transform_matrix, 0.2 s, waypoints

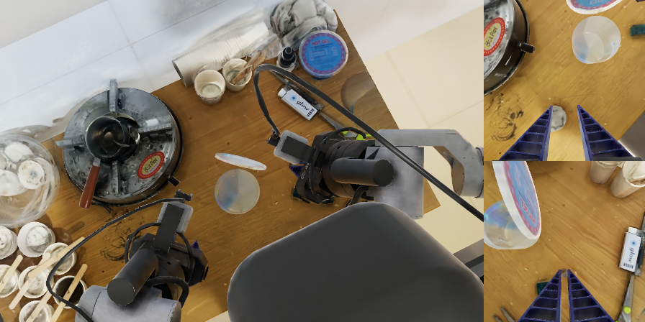R 267 -137 56, 39 35 -85, 66 -75 0, 11. L 228 94 82, 30 -35 -89, -70 -71 4, 36. Camera 147 25 1113, 15 -8 -99, -44 -90 0
right matrix: 0.637 0.663 0.392 0.267 0.564 -0.748 0.350 -0.137 0.525 -0.002 -0.851 0.056; gripper: 0.011
left matrix: 0.645 -0.702 0.302 0.228 -0.610 -0.710 -0.351 0.094 0.461 0.042 -0.886 0.082; gripper: 0.036

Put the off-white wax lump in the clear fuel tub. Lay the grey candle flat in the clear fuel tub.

right matrix: 0.637 0.664 0.391 0.267 0.564 -0.748 0.350 -0.137 0.525 -0.003 -0.851 0.056; gripper: 0.005
left matrix: 0.592 -0.761 0.263 0.222 -0.679 -0.648 -0.345 0.111 0.433 0.026 -0.901 0.073; gripper: 0.048
